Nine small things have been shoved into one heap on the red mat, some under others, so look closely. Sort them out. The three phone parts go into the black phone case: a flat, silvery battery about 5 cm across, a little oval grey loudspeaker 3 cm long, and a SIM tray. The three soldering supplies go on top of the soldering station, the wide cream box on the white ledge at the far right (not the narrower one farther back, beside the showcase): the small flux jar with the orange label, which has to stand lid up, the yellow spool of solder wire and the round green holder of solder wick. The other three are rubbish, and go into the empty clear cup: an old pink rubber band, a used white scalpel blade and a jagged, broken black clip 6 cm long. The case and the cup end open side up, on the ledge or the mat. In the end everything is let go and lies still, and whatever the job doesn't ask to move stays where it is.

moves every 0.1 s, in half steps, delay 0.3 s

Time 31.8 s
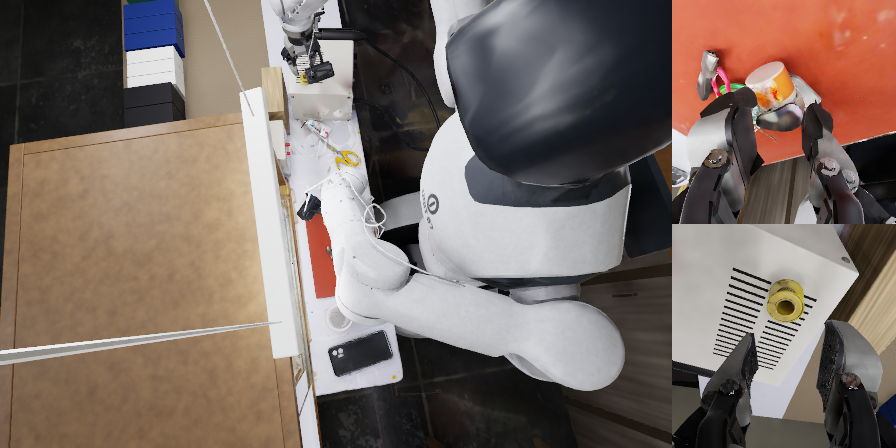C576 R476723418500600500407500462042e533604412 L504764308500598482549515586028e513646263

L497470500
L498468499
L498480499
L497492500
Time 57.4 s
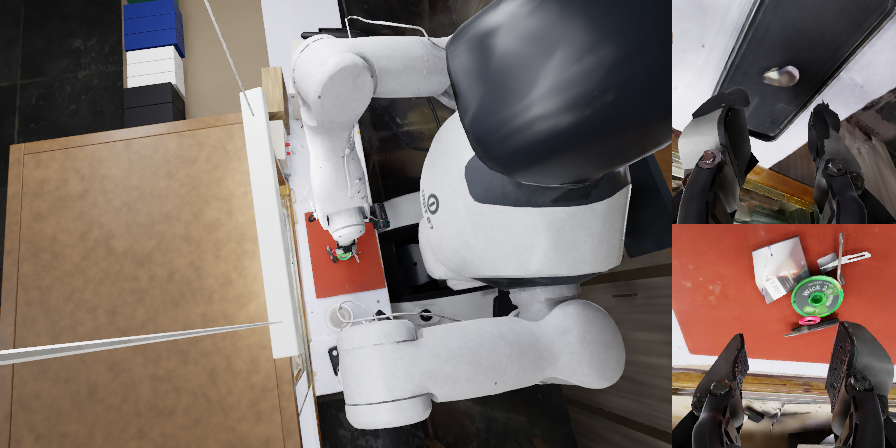C576 R504757302502600500526500403056e497623338 L515762223500600500577500436036e512619234

R500504484503494503500e492520503
R500504484503494503500e489524509
R503506481502494501500
R503502487
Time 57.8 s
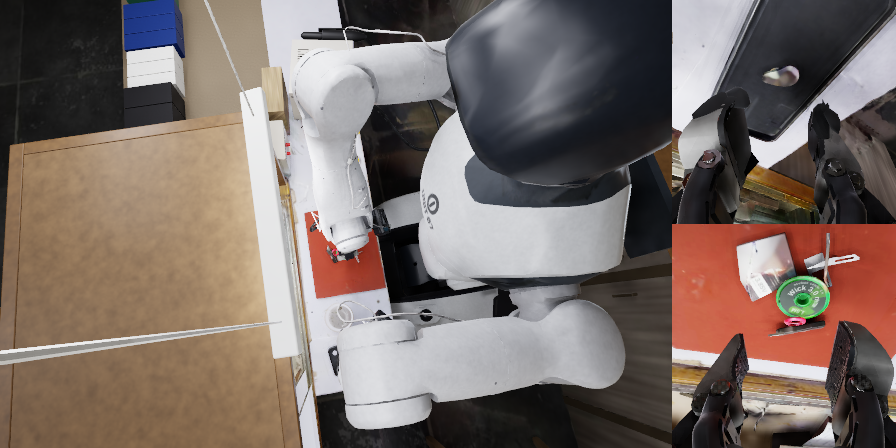C576 R504758299500600503531503405056e497625335 L515762223500600500577500436036e512619234

R502500494
Re494506510
Re494506510
hold
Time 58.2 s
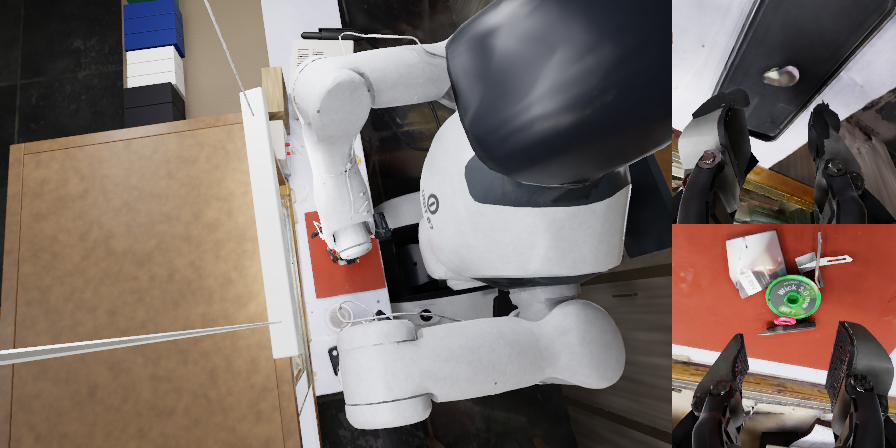C576 R504759297498600505534505406056e496628335 L515762223500600500577500436036e512619234

hold
hold
R498522499
R496546499
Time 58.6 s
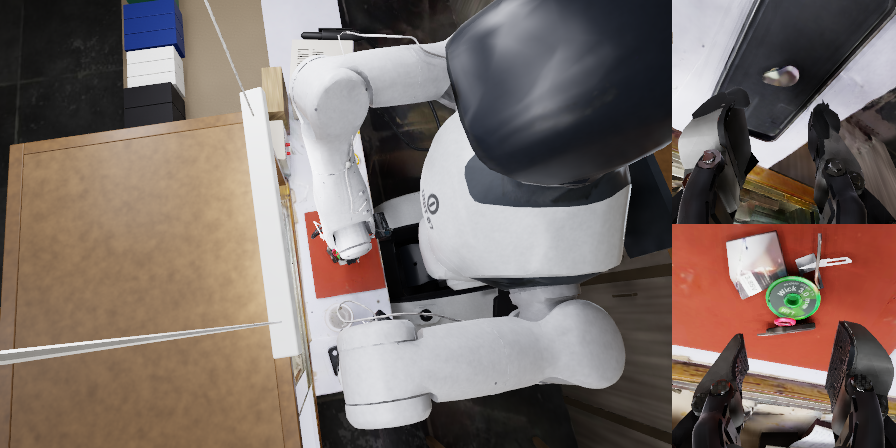C576 R505759297499600505534505406056e496629336 L515762223500600500577500436036e512619234

R500558503
R503558503e488564508
R503544503e488554514
R506532502
R502514501500502500460
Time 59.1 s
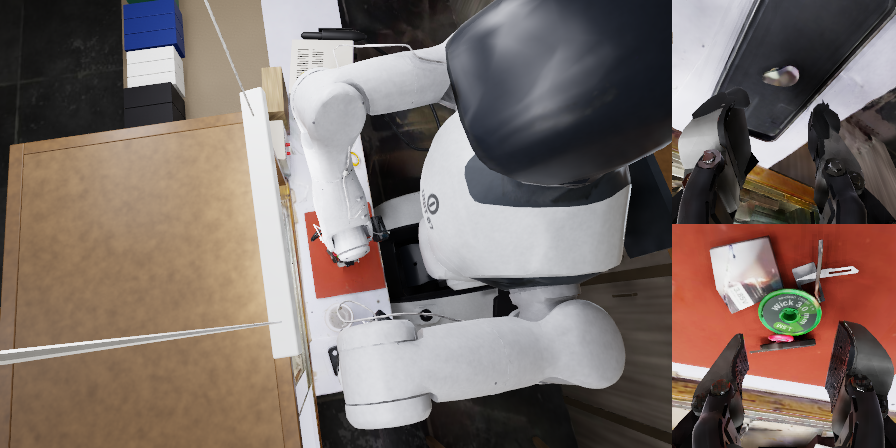C576 R504767296498600504535505406056e495636334 L515762223500600500577500436036e512619234

R500506503500500500460
R500502503500500500460
R500502503500500500460
R500502503500500500460
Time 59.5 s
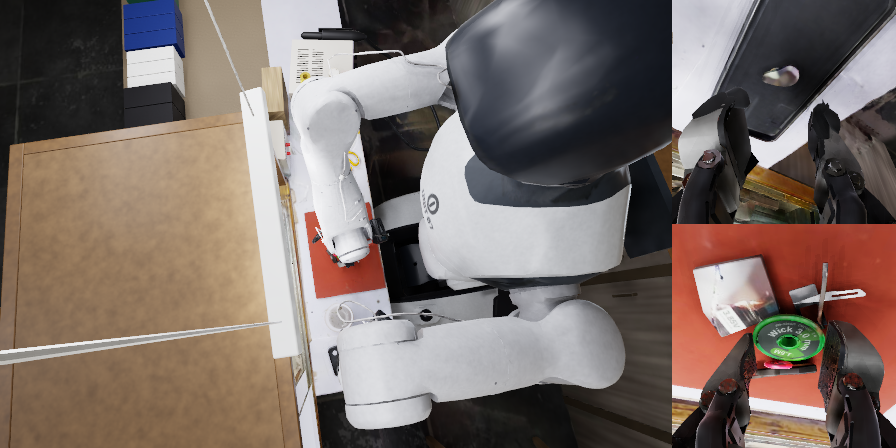C576 R504772296498600504534505406045e494643336 L515762223500600500577500436036e512619234

R512500508
R524496512
R528480513
R523464509
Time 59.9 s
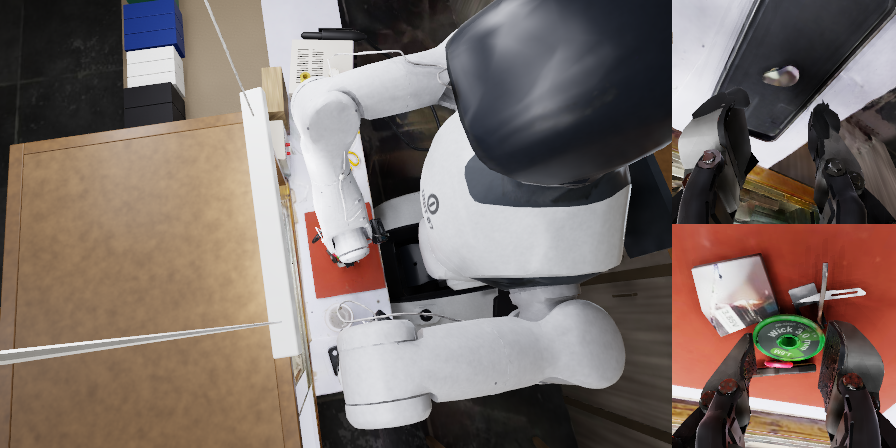C576 R504772296498600504535504406045e494642336 L515762223500600500577500436036e512619234

R509434502
R501412498
R494440495
R495478496
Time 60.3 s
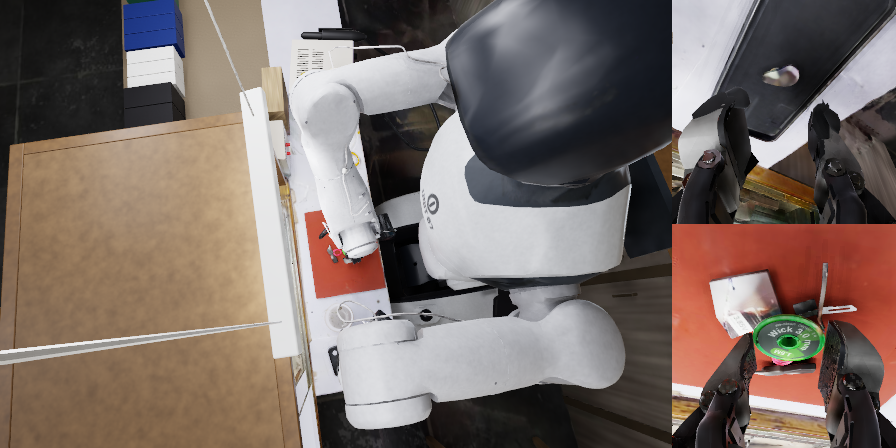C576 R509767299499600504534504406045e494639338 L515762223500600500577500436036e512619234

hold
hold
hold
hold
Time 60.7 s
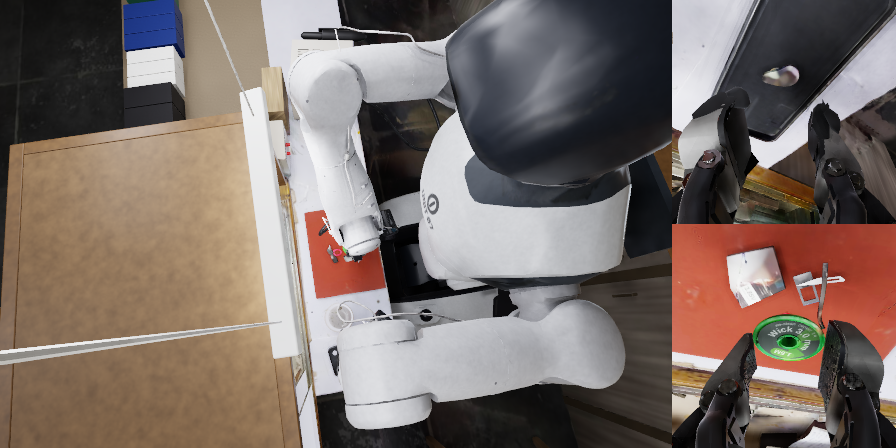C576 R509758298498600504535504406045e494631340 L515762223500600500577500436036e512619234

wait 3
R494490526500510500490
R489480553500518500490
R484476565500520500490
R485478564500520500490
R485478564500520500490
R484476565500520500490e507466553
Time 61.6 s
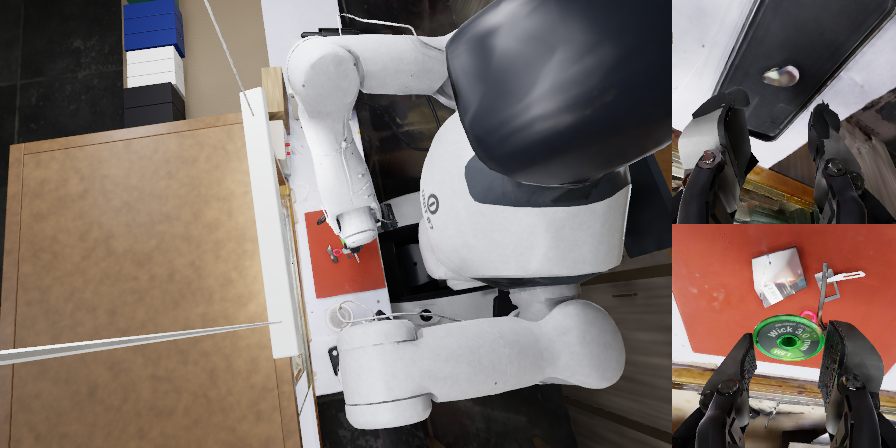C576 R508755305499600504527504404045e493628347 L515762223500600500577500436036e512619234

R484476565500522500490e510466556
R483476567502522501490
R484478565500522500490
R484476565500520500490
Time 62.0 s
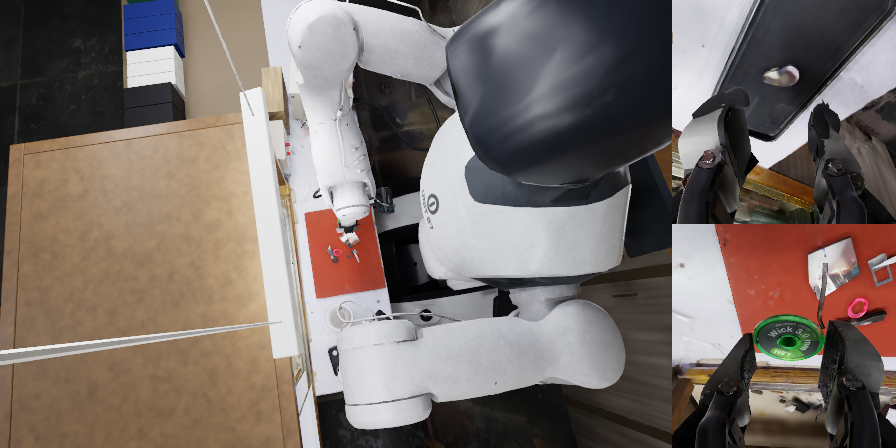C576 R506751316500600504515504401045e493623357 L515762223500600500577500436036e512619234

R484476565500520500490
R484476562499520502490
R485476564499522502490
R485476564500522500490
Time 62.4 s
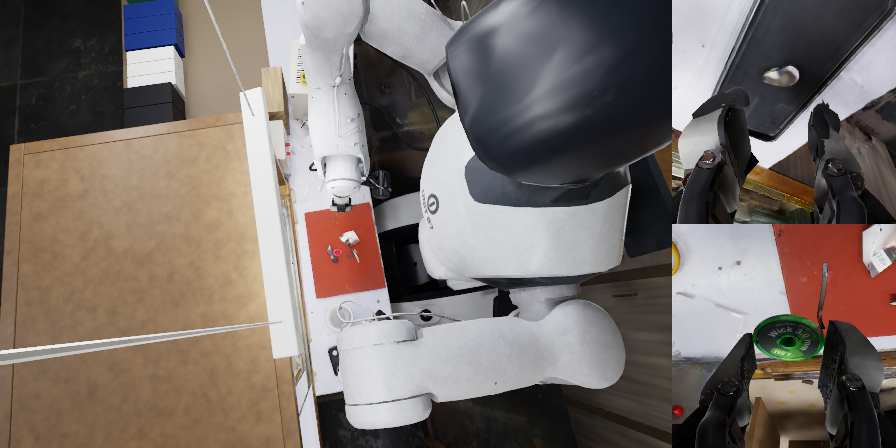C576 R503746329501600505499505400045e496617369 L515762223500600500577500436036e512619234

R484478565500520500490e537482568
R484478565502520501490e539484568
R487476565500522500490
R485476564499522502490
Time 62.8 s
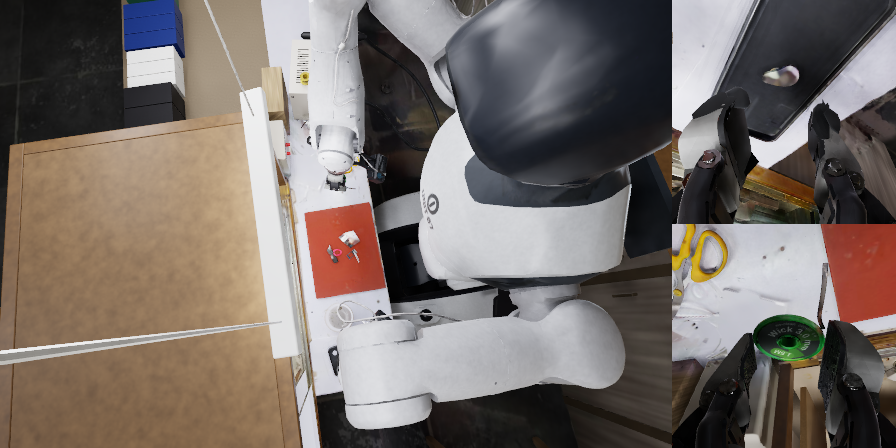C576 R499741343501600504483504402045e503611383 L515762223500600500577500436036e512619234

R483476567500522503490
R484476565502520501490
R484478565500520500490
R481478568500522500490
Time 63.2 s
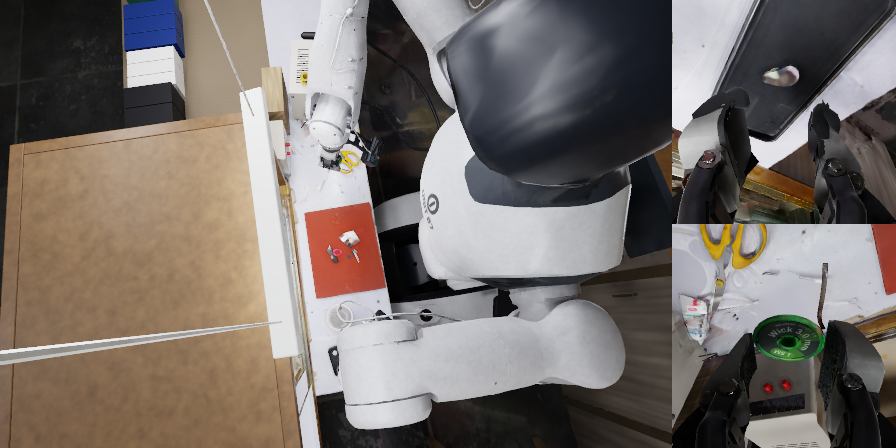C576 R497737355502600504470504405045e510608395 L515762223500600500577500436036e512619234

R482480571502522501490e543476518
R483482569502522501490e538476511
R484482571502522501490
R482484571500522503490
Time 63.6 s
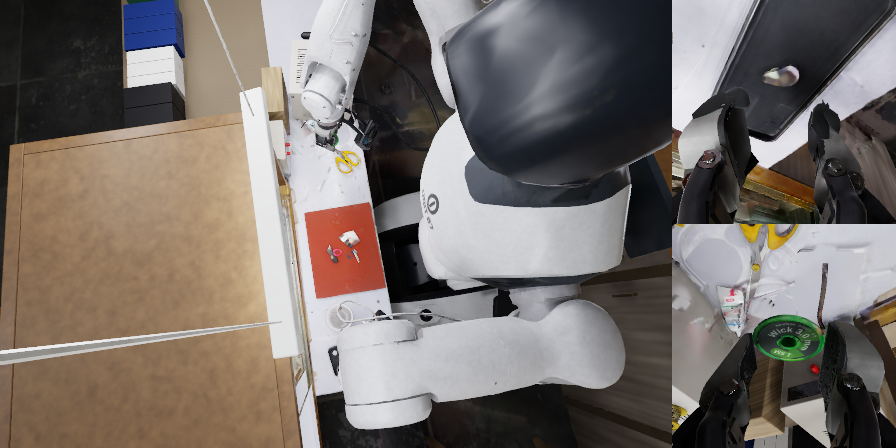C576 R495732367503600503457504410045e520604402 L515762223500600500577500436036e512619234

R483486569500522503490
R484488571502520501490
R486488572502520501490
R487490573500522503490
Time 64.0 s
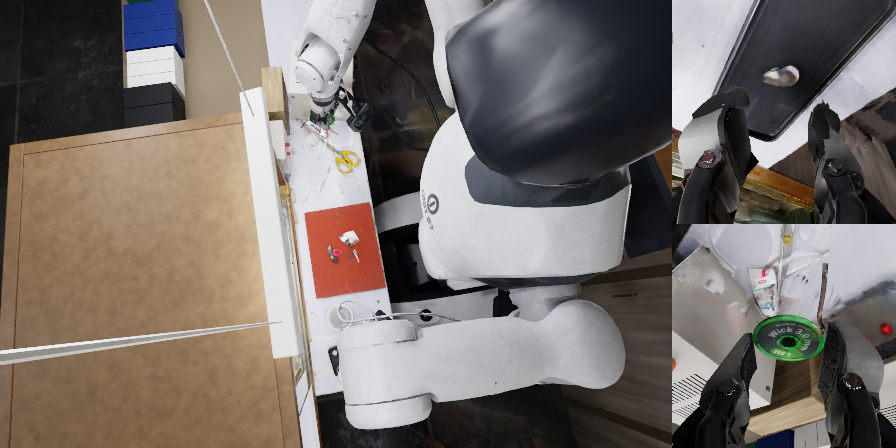C576 R492729383503600503442504419045e528600406 L515762223500600500577500436036e512619234

R489490572500522503490
R489490572502522501490e510494498
R486490572502520501490e504494495
R486488575503520500490
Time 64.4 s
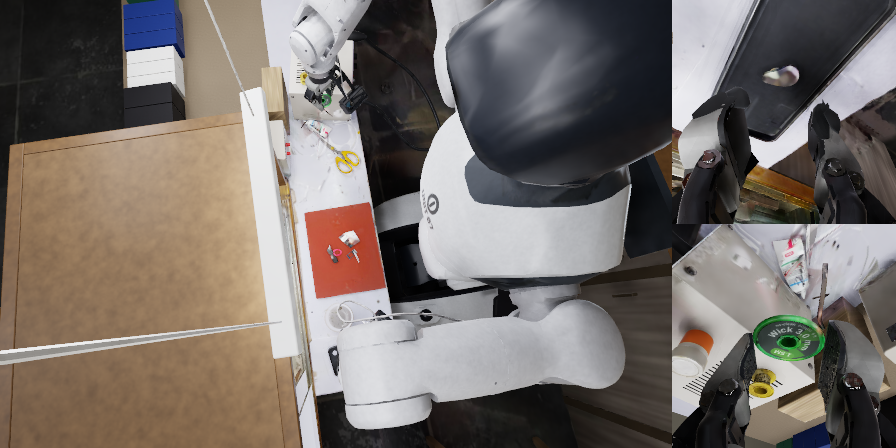C576 R490726396503600503430504428045e533599407 L515762223500600500577500436036e512619234

R488488576502522501490
R487488573502522501490
R489490572500522500490
R489490572500520500490
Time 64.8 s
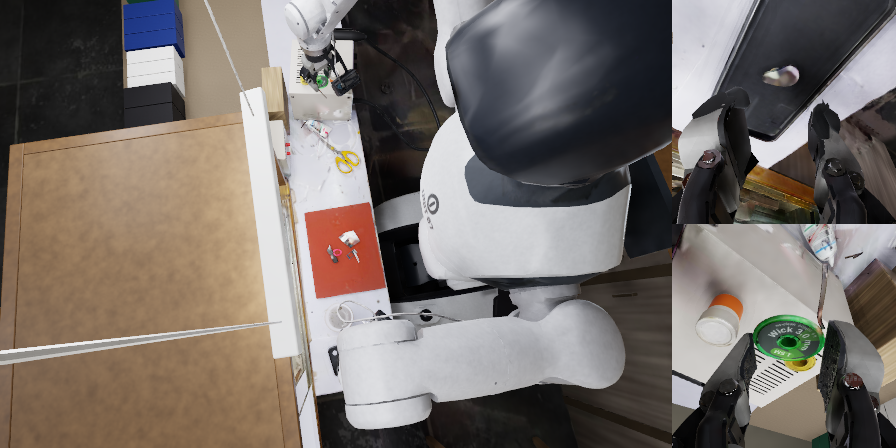C576 R488725408504600502422504438045e534599408 L515762223500600500577500436036e512619234

R492498574503524500490
R493504573503528500490
R496524560500518500490
R497542550500508500490e473534514
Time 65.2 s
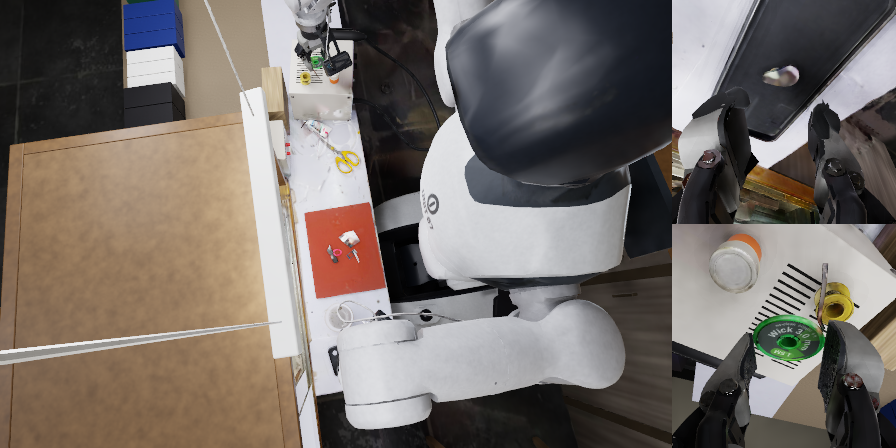C576 R485722424503600501412504452045e535601410 L515762223500600500577500436036e512619234

R502560528e468540512
R505568512
R503544500501500498514
R500514500500500500513
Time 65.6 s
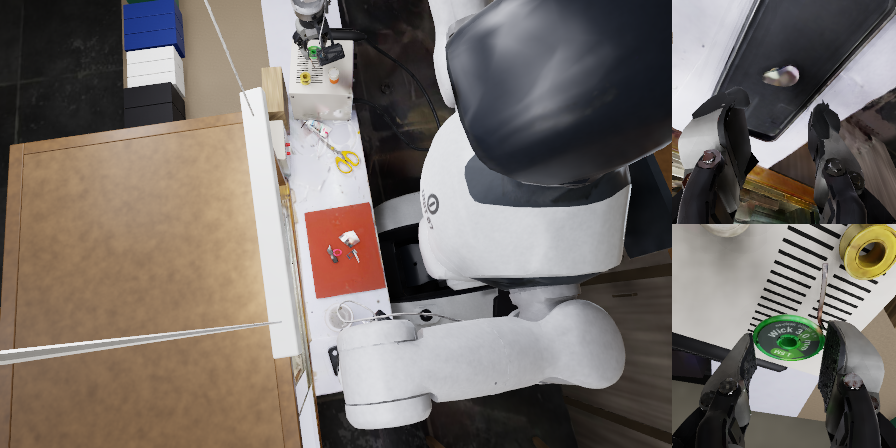C576 R483728434503600501408503462045e532606413 L515762223500600500577500436036e512619234

R497500503500500500511
hold
hold
hold
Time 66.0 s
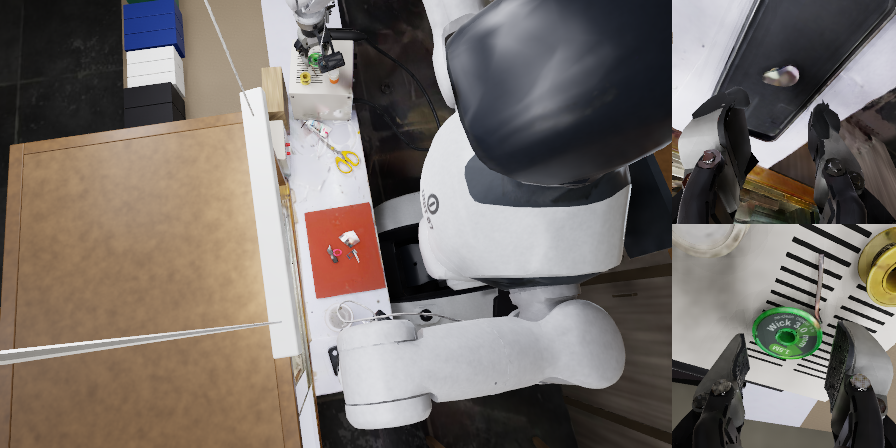C576 R484735435504600501407504462055e529611415 L515762223500600500577500436036e512619234

hold
R500462500
R500424500498500499500
R496414505485500495500
R499426504472500492500
R498428509470502492500
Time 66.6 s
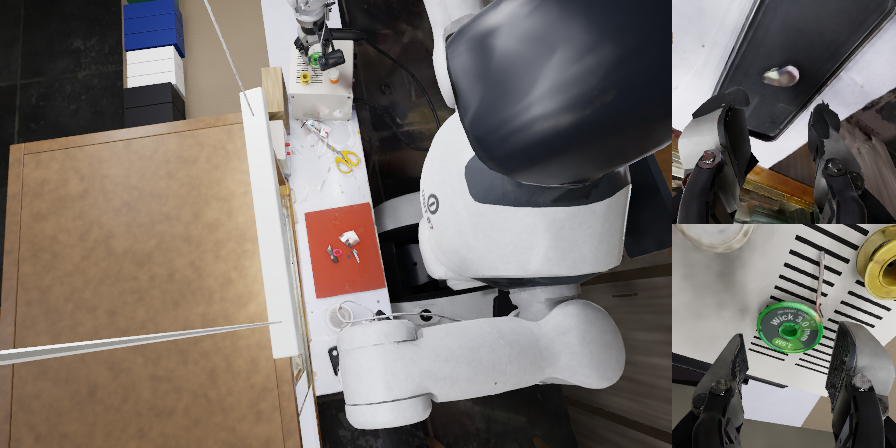C576 R484730434505600500407504463057e530609414 L515762223500600500577500436036e512619234

R495422509471502491500
R497422510471502491500e481508494
R498424509471502491500
R501456511485500495500
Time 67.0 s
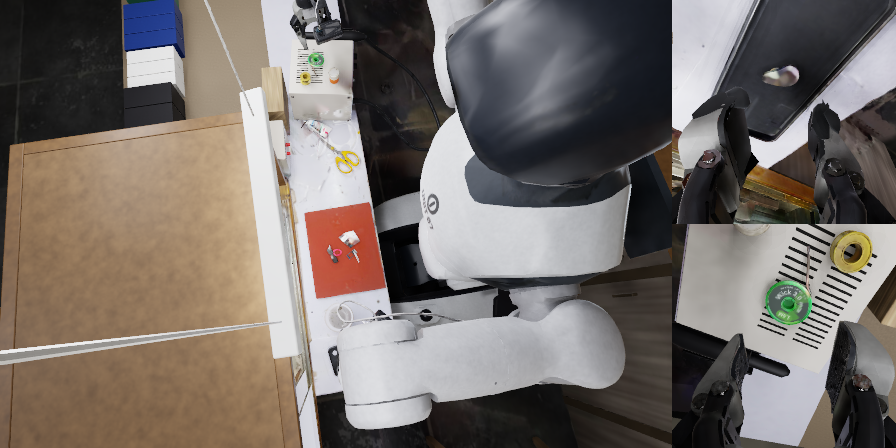C576 R484714433511597479408502462057e531605411 L515762223500600500577500436036e512619234

R499490510
hold
hold
hold
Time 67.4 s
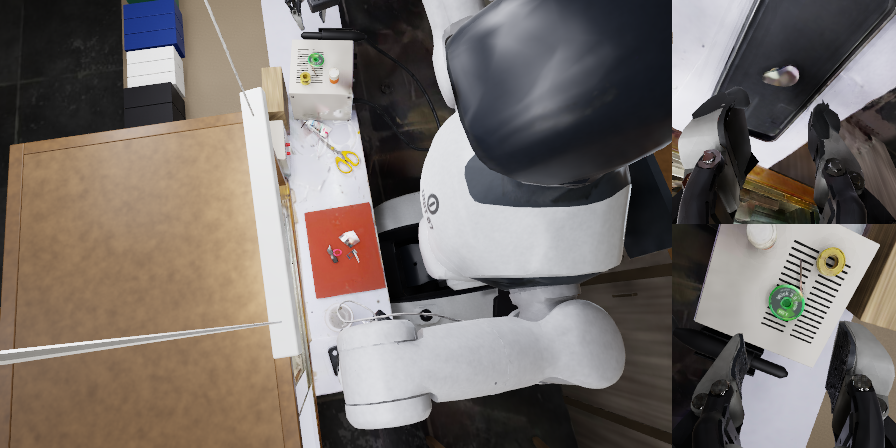C576 R484702434515592464407500462057e528607411 L515762223500600500577500436036e512619234

L502498510502496501500e501498498
L507494538505484504500e503492500
L517486570506472505500e507482498
L530476588506464505500e510476498
L544466593504460501500e510472498
L559460585503462497500e513470498
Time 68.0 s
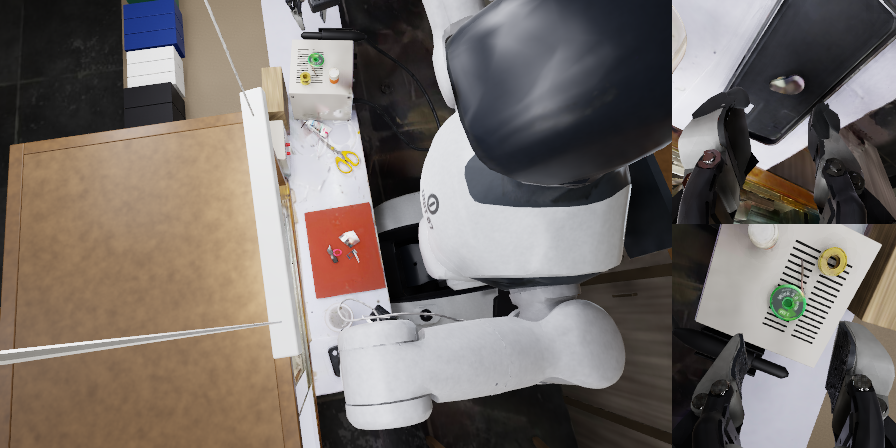C576 R484703434515592464407500462057e528607411 L516761228498600501582502443036e513618234

L564458570500470494500e511472499
L558462549498478493500e510478498
L536474528500486497500e507484498
L514490512e504494498
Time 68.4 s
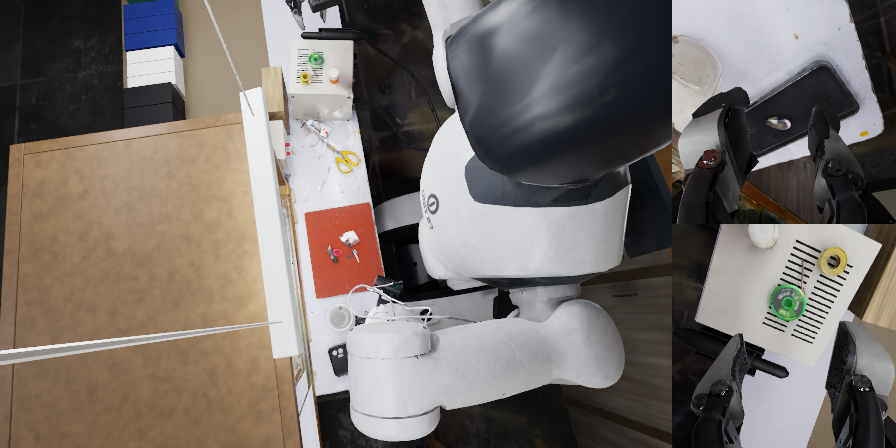C576 R484703434515592464407500462057e528607411 L526754244497600501595503468036e515613234

L503498503
hold
hold
hold
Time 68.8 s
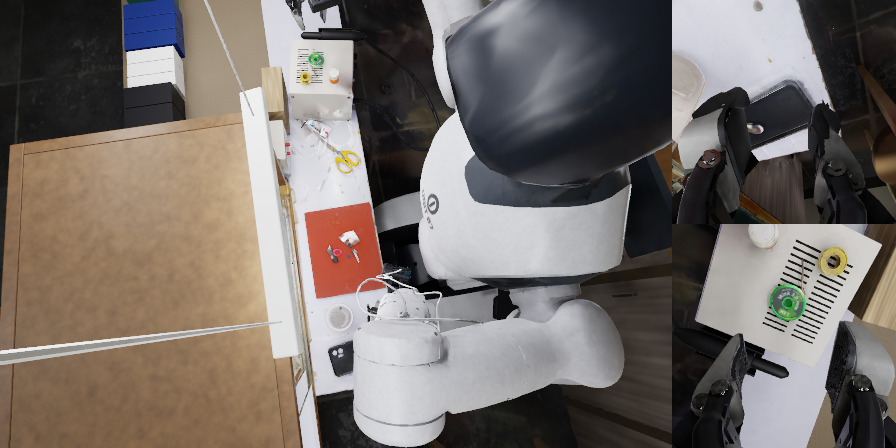C576 R484703434515592464407500462057e528607411 L533750249499600500597501476036e516611234

L492502506e500502500
L475510520499490504500e495512503
L452522544499480510500e488528508
L440528567501474511500e481542513
L437532586504466511500e480550514
L443530598505458510500e480558517
